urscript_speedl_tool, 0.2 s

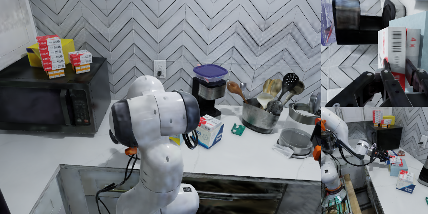R 31 682 1037, 63 23 74, -11 97 -21, 26. Camera 835, 0 51 86, 100 -1 0

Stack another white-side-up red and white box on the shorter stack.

speedl(in_tool([0.005, -0.039, -0.021, 0.00, 0.00, 0.00]), a=5)
rq_move(254)
